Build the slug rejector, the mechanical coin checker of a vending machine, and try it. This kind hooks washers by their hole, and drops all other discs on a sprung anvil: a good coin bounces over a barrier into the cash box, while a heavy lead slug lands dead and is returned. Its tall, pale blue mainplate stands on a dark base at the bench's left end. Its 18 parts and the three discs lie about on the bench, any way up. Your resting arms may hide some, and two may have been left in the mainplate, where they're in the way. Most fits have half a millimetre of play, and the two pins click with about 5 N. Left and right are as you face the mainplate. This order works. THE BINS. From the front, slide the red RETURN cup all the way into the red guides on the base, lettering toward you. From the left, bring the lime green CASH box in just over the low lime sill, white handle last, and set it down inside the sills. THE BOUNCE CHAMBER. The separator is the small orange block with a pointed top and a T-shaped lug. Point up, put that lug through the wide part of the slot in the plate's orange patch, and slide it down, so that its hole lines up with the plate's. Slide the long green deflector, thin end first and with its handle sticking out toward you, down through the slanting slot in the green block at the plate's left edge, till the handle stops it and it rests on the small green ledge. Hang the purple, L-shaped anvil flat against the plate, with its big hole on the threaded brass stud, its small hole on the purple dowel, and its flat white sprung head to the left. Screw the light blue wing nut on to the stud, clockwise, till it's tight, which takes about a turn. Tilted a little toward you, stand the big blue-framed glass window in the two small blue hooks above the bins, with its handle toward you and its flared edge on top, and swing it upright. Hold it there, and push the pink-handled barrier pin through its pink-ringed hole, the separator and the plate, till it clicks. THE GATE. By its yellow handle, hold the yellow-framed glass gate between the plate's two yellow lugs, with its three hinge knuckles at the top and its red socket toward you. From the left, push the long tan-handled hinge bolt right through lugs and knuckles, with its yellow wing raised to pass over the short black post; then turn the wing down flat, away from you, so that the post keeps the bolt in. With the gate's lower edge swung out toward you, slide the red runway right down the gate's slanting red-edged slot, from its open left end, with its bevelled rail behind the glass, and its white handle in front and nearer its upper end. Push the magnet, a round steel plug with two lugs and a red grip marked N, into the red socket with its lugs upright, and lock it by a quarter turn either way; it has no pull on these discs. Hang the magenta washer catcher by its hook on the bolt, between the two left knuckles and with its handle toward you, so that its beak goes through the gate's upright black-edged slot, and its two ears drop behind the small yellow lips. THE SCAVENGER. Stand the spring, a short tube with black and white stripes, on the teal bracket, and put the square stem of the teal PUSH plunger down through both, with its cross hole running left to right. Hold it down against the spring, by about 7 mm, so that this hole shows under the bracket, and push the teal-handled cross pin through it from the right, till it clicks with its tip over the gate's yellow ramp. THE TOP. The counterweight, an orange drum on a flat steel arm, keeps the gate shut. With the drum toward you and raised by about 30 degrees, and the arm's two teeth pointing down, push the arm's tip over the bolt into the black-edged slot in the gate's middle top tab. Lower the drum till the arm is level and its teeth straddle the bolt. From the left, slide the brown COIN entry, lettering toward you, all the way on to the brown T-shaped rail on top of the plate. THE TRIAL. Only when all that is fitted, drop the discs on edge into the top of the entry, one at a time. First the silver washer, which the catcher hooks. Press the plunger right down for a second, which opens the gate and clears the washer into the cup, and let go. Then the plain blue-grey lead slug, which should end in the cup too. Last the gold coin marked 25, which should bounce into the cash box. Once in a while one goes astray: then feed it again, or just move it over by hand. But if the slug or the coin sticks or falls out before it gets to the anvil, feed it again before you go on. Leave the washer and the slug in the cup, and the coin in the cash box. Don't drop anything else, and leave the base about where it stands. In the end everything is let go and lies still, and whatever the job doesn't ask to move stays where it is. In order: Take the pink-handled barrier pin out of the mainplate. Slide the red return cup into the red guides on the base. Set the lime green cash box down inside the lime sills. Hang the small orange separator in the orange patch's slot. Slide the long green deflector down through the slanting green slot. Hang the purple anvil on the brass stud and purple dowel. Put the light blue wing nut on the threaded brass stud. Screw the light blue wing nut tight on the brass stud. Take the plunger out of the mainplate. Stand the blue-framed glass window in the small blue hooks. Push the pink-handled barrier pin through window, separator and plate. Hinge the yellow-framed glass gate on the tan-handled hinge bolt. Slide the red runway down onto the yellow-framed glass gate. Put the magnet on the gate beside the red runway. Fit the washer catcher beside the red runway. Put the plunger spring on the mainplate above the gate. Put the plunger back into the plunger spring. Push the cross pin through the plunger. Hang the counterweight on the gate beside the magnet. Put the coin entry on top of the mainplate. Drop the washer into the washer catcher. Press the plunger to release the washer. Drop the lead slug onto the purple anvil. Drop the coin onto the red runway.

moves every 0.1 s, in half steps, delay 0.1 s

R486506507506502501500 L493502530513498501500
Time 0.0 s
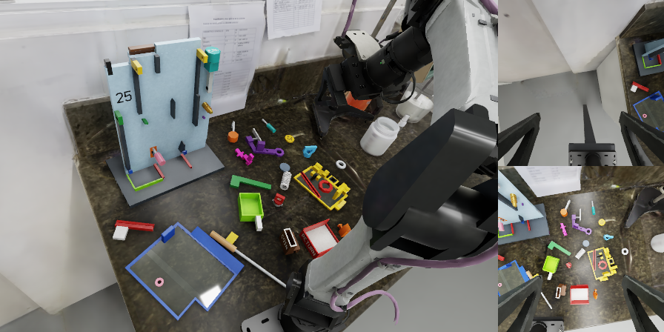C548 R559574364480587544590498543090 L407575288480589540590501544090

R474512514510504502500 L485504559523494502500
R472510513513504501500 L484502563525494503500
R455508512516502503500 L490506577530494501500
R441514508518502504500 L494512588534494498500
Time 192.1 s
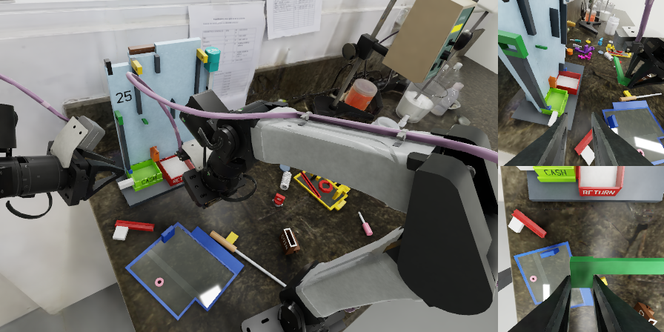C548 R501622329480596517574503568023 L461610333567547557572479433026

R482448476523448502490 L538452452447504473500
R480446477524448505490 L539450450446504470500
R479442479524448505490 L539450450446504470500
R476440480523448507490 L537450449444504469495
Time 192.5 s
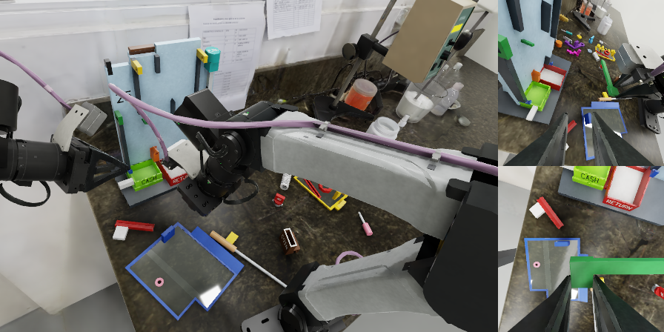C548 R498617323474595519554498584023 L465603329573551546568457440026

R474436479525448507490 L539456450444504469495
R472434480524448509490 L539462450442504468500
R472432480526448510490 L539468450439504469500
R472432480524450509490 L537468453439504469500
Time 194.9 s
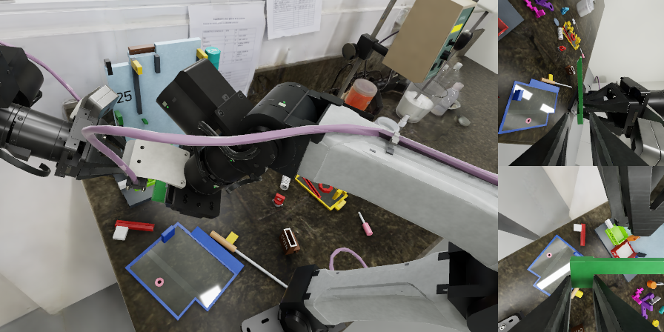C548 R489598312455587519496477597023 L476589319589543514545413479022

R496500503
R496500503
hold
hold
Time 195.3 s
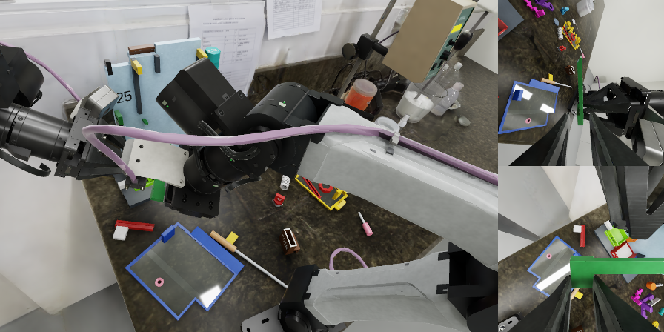C548 R488598313454587519496477597023 L476589319589543514545413479022

hold
L508504506500498500500
L519506511501496498500
L528512511499496497500
L531516505497496496500
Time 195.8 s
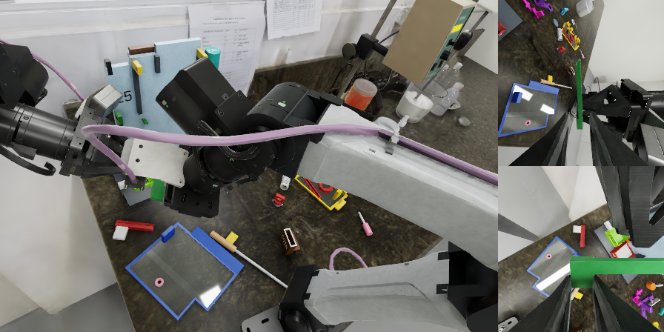C548 R488598313454587519496477597023 L479591321589543513545413480022

L528512502
L523504502
L517496501
L515494501
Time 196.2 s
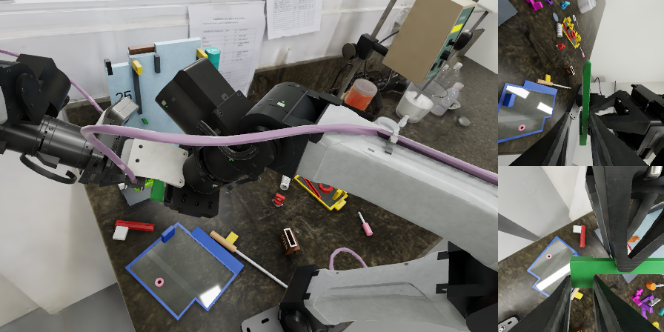C548 R488598313454587519496477597023 L483594321590542512544412482022

L514494498
L512496497503498499500
L510496493
L508498493
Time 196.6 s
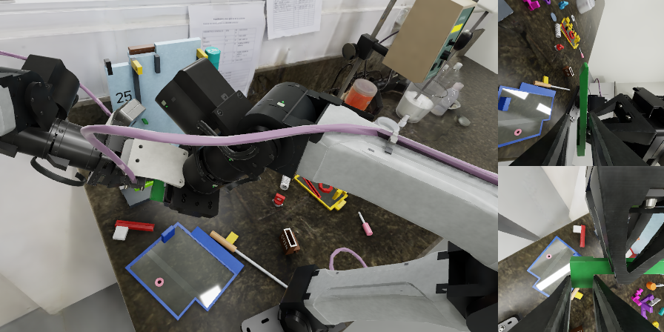C548 R488598313454587519496477597023 L485594321590542513543412481022

L506498492
L503494493
L501490494
L498490495
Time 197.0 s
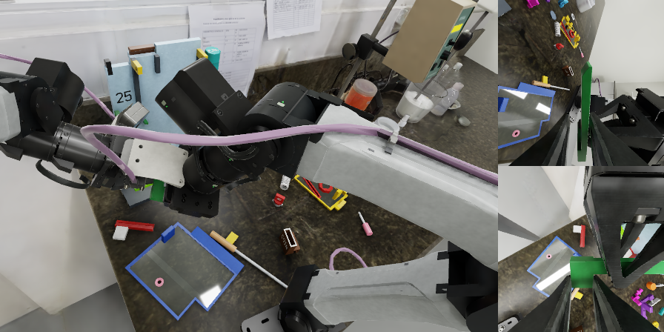C548 R488598313454587519496477597023 L486595321590542512543412482022

L499490493
L499492493
L498492495
L498496499
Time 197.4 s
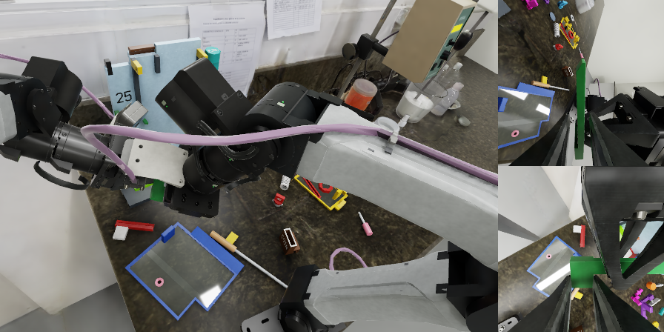C548 R488598313454587519496477597023 L486594320590541514543412481022

hold
L497504501
L498504499
hold
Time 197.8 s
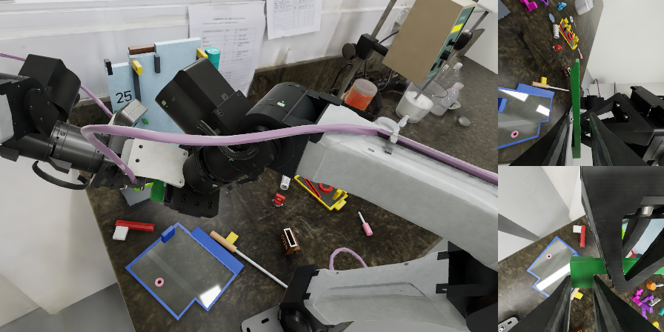C548 R488598313454587519496477597023 L486594320590541514543412481022

L498502499497500501479
L497502501497500501479
L499500502499500502494
hold
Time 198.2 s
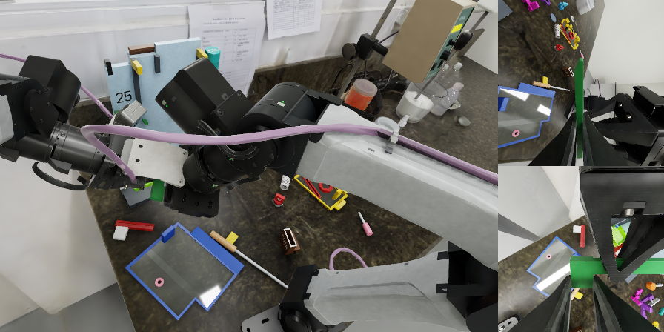C548 R488598313454587519496477597023 L486594320590542514544412481005

hold
hold
hold
hold
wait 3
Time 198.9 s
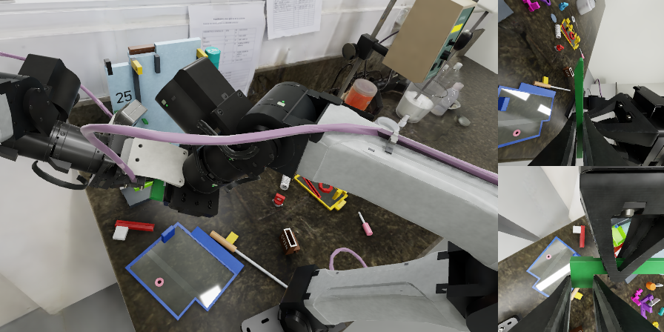C548 R488598313454587519496477597023 L486594320589543514545413481005

hold
R503502499501500498514
R503502499501500498512
R503502499501500498510
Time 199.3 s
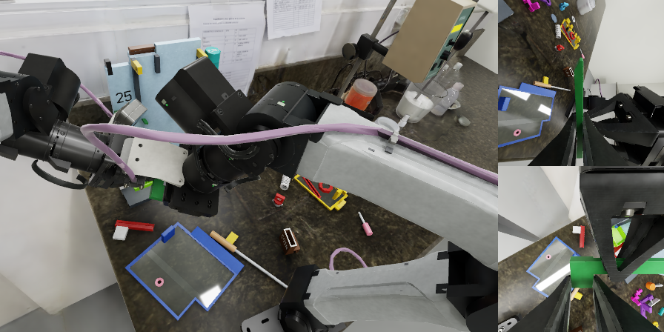C548 R488598313454587519496477597035 L486594320589543514545413481005

hold
L501504498
L501504498
R520488490498500495500 L501504498
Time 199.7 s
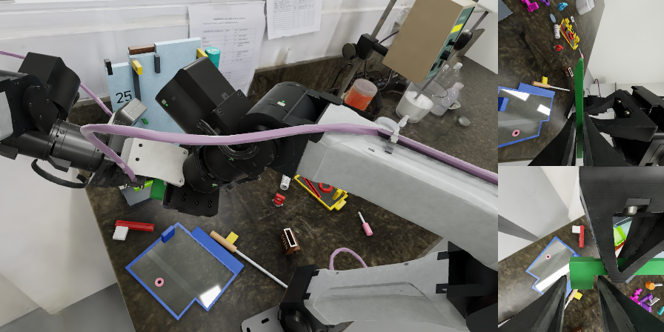C548 R488598313454587520497476597034 L486593320590542514544412481005

R538474480495500491500 L500504500
R537448482497500496500 L500504500
R527426489502500505500 L501504498
R518446491502500505500
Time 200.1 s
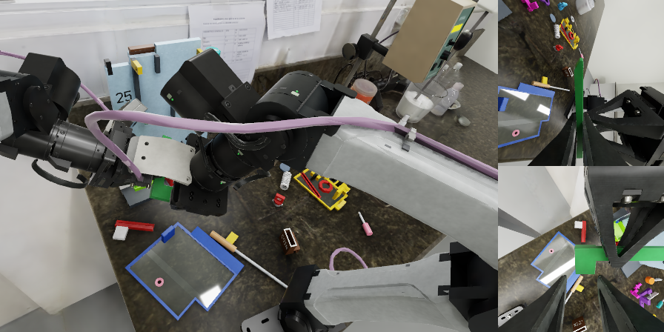C548 R492592311456588519496477597034 L486594320590542514544412481005

R514474493
R511496494
R506498496
R503496499
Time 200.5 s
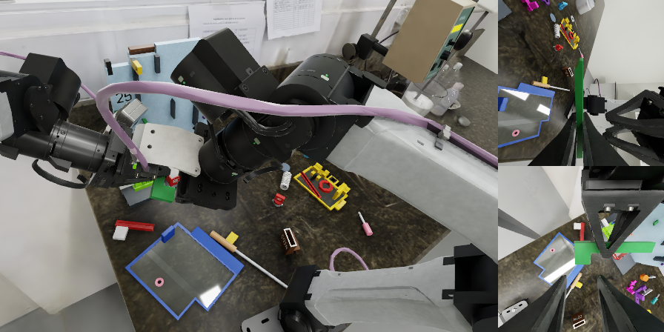C548 R493589311456587519496477597034 L486594320590542514544412481005

R502494501
R500494500
R498494499
R498494499
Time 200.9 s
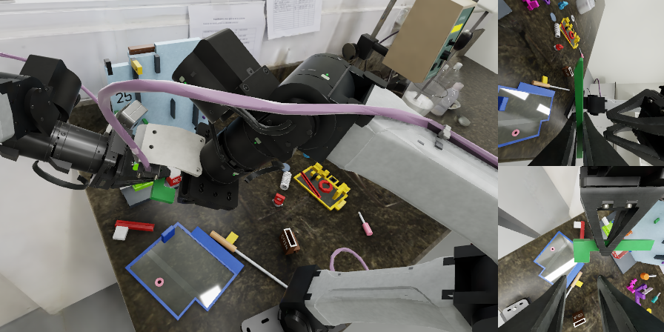C548 R494589311456588519497477597034 L486594320590542514544412481005

R498496499
R499496497
hold
hold
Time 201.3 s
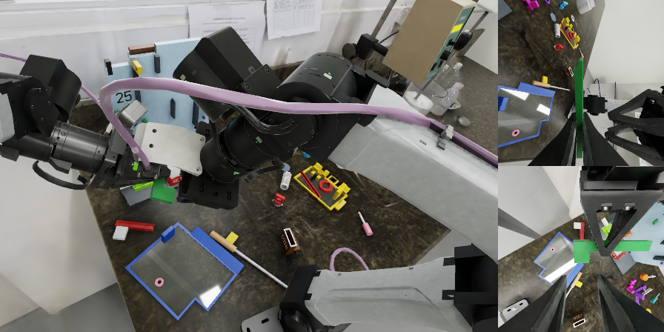C548 R493588311455587519497477597034 L486594320590542514544412481005

hold
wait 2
R484502510507490512500 L489494504492492494496
R470504521513478524500 L480490506483484490496
R465516537520472533500 L465484508474474485496
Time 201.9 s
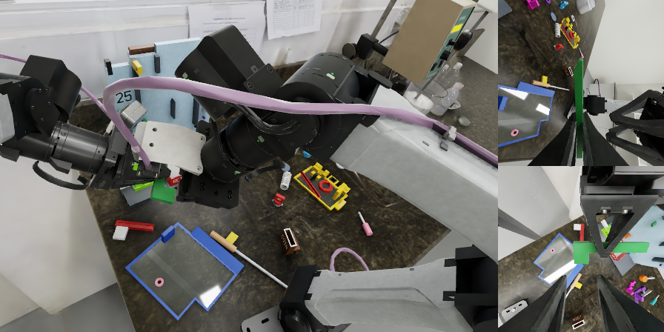C548 R493588312451585520495475597034 L486594320590541514543411486005

R461528546524466538500 L453478511470468484496
R461532550528464544500 L446470512471464482496
R458528551531460548500 L446468512471464482496
R456516546534460549500 L447470510471464482496
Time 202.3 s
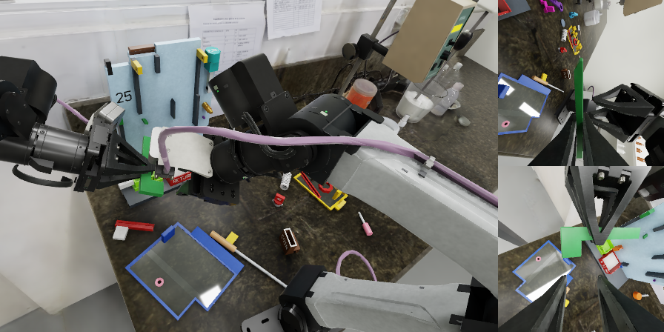C548 R491596320436574520490466593034 L478593321590537523537407507006

R455506541536460550500 L446472512468464483496
R456496532534460549500 L446476512468464483496
R459490527533462548500 L446476512468464483496
R459484521531464548500 L445476509468462483496
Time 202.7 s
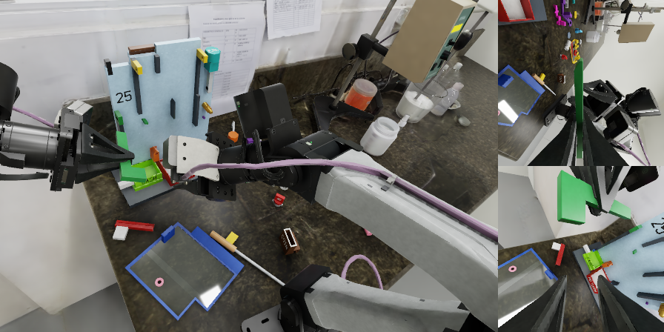C548 R488599326419556518486451586034 L470590323587535534526408529006

R462486515530466545500 L445476509468462483496
R464480507526466543495 L445476509471462482496
R465476504526468543495 L444478511470464484496
R465470499525470541500 L447480510472466485496
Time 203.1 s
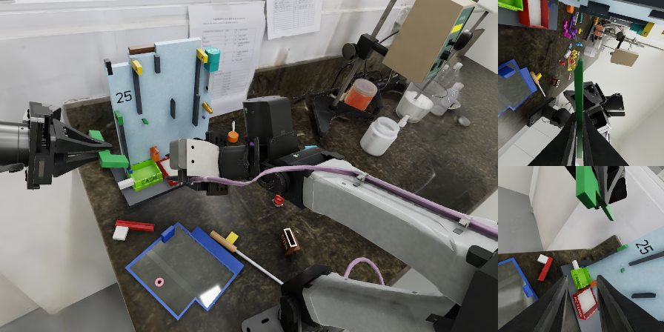C548 R482598329407535510485438577030 L461588324582534545509413549005

R469468495524472538500 L448482511473468487496
R471462491521474536500 L454480509482472492496
R473460487517476534500 L458478509488476497496
R473460483515478534495 L470482508496482500496
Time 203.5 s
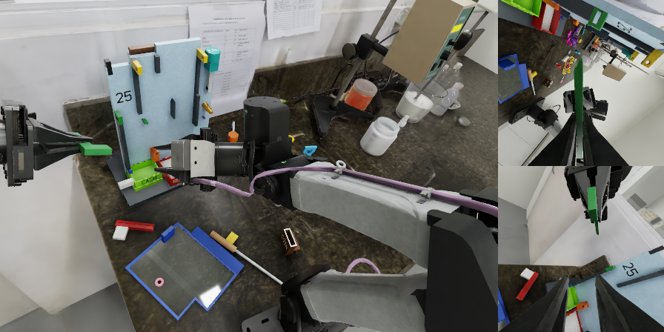C548 R478594329402520502487429569030 L456586325579534551498418558005

R474460481514478531495 L479486508498488504496
R473458477512480530500 L483490508500492504496
R473460472511480527500 L484494506501494507496
R481472475506486520500 L484494506501494507496
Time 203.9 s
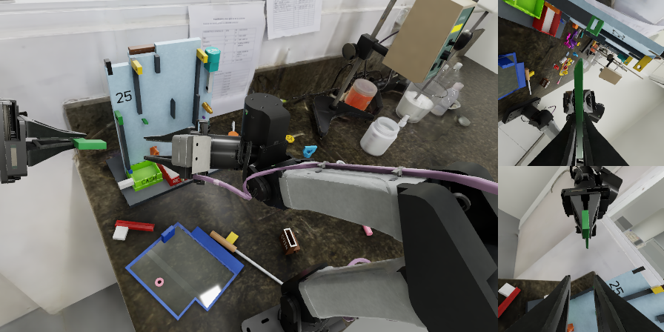C548 R474587328400505494492422562026 L455585325579533552495419559006

R484478477504488515500 L486494507501494507496
R487484481501490512500 L489492506502494505496
R486490482499492511500 L491492505
R487492485498492508500 L495492502
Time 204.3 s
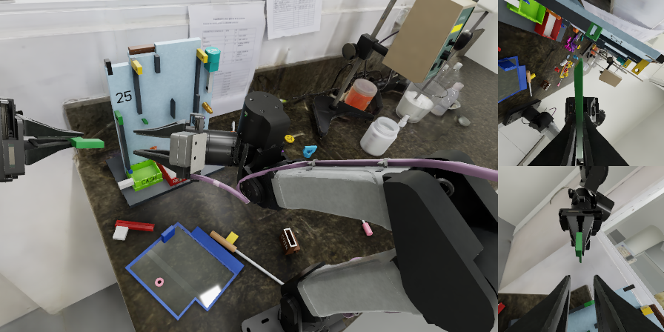C548 R472583325401498488495418558026 L453585325577535554496420559006

R490496489497496505500 L496494503
R487498490496494505500 L499496502
R485500491496494505500
R481500489496494505500
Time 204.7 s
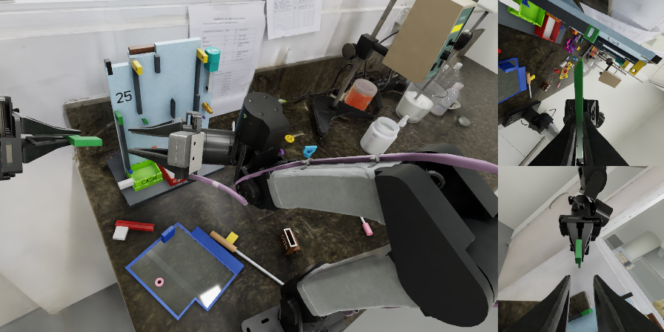C548 R471582323401495485495418557026 L453585326576536554496419559006

R486498491496496503500
R491496496
R493500501
R494502499
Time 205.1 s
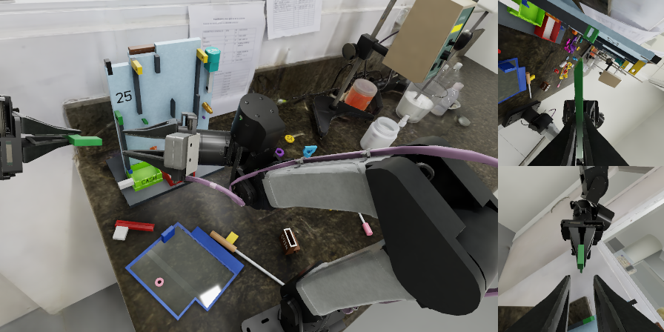C548 R470581322402494483495417556026 L453585326576536555496419559006

R494504499
R496504500
R496504503
R498502504
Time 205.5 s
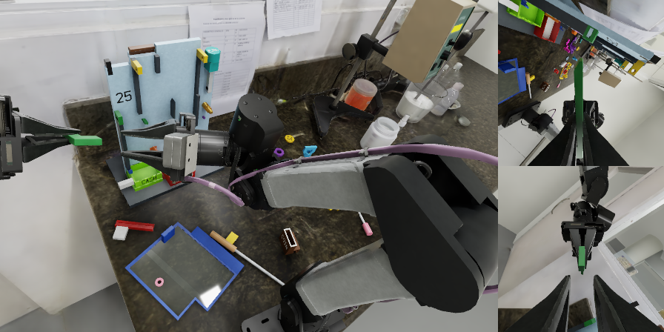C548 R469581322402494482494418557026 L453585326576535555496419558006

R498502504
hold
hold
hold
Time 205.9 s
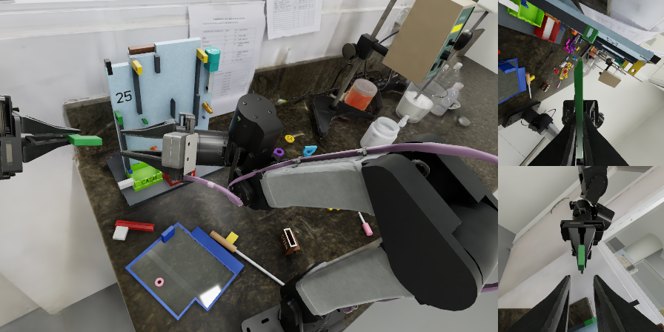C548 R469581322402494483495419558026 L453585326576535555496419558006

R481500502499504502500
R465500504496506503500
R461500508496508505500
R466494511498506504500
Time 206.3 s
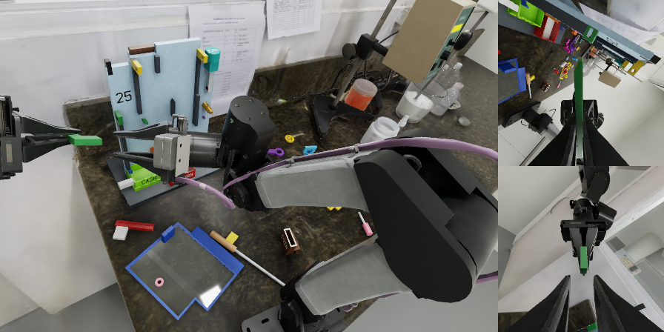C548 R465583322402494483495420560026 L453585326576535555496419558006

R472492507500506504500
R477490502
R480492500
R486494502
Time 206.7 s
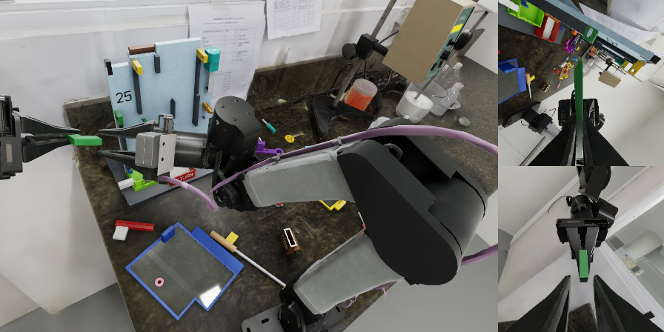C548 R461583322401493485497420560026 L453585326576535555496419558006

R486492502502500501500
R486494498
R484496497502496501500
R488500497
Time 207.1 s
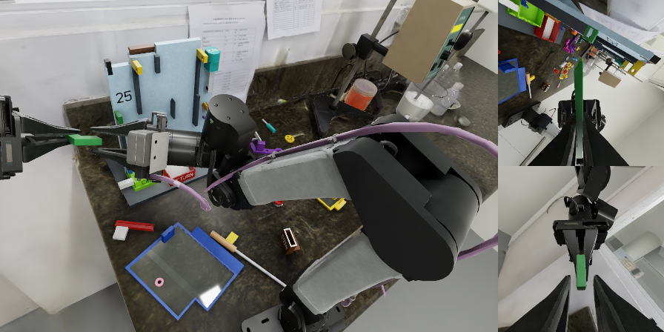C548 R458581321402492484497420560026 L453585326576535555496419558006

R494502499
hold
hold
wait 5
R500498500501500498475
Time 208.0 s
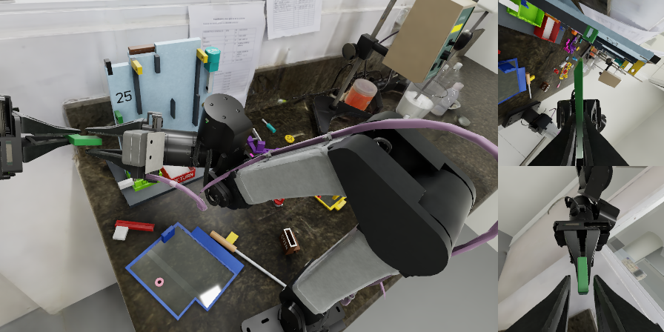C548 R457582321402492484497420560026 L453585326576535555496419558006

R500500500501500498475
R500500500500500500491
R501500498500500500491
R501500498498500499491
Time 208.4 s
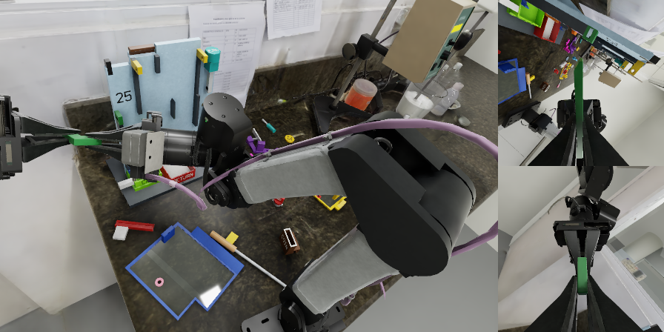C548 R457582321402492484496420559010 L453585326576535555496419558005

hold
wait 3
L500500500500500500514
L500500500500500500512
L500500500500500500509
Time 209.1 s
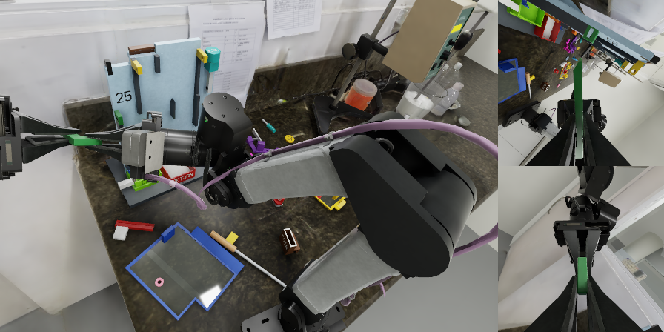C548 R457582321402493483496420560010 L453584326576535555495419558017

hold
R502496501
R502496501
L496500489500502500500
